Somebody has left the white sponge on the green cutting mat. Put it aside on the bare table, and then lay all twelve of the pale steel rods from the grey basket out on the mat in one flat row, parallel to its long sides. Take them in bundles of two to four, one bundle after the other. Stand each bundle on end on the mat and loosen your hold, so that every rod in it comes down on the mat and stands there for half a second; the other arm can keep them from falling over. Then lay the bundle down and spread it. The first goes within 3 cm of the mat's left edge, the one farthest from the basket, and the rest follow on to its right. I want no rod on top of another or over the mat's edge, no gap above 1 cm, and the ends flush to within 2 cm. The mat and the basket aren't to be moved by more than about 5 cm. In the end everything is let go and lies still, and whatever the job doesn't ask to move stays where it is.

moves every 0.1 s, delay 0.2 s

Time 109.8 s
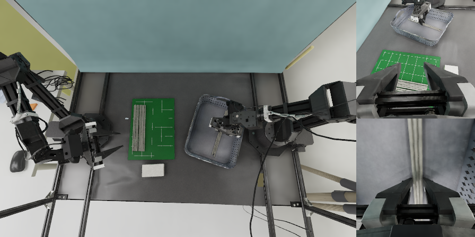C573 R557701293502600499592498462018 L449636272584546530527513405039

R497466500
R494452500
R493444500
R493460500
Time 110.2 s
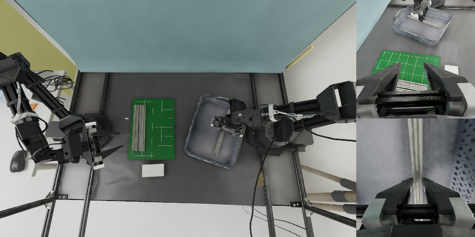C573 R559692293504600499592496461018 L449636272584546530527513405039

R494478500
R494491500
R494493499501498503490
R493493500501498503490
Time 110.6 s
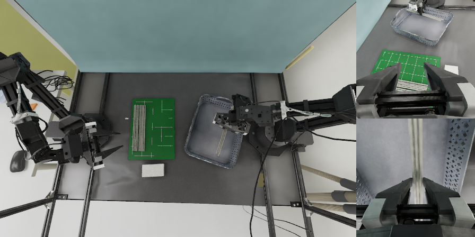C573 R559684293504600499592495461018 L449636272584546530527513405039

R494494499501498502504
R495496499
R497497499
R498498500
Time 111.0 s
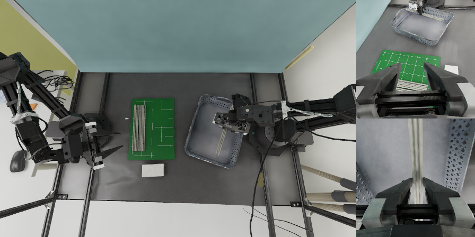C573 R558683293503600499592497462018 L449636272584546530527513405039

hold
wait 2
R494486500
R488473500
R489475500499500500490
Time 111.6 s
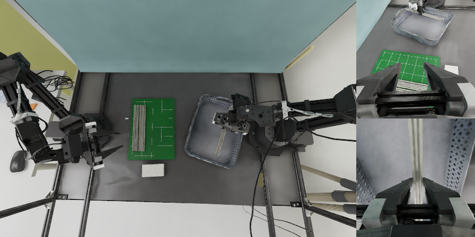C573 R556680293502600500593498462018 L449636272584546530527513405039

R483476499504499500504
R476475498509498500500
R471473497513496500500
R479482498510496499500
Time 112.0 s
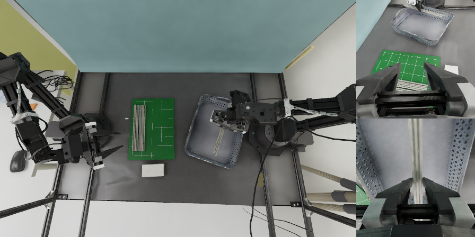C573 R550671293502600504593500463018 L449636272584546530527513405039

R475487498510497499490
R468489498511497499504
R462488496513496499500
R472492496510497500500
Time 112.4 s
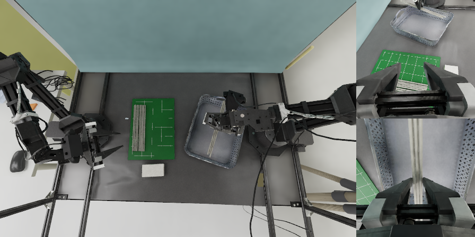C573 R541665292502599517595504468018 L449636272584546530527513405039

R471494497511497500500
R466494497512497500500
R460493496514496500490
R470495496510497500490
